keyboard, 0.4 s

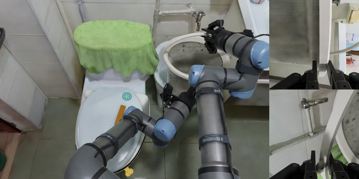R 294 667 626, -30 53 79, -5 82 -57, 20. L 285 792 461, 59 16 79, 3 -98 18, 19. Camera 1523, 0 88 47, 100 0 0

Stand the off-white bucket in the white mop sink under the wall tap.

R> w12 x20 L> d1 r11 w15 k4 x18
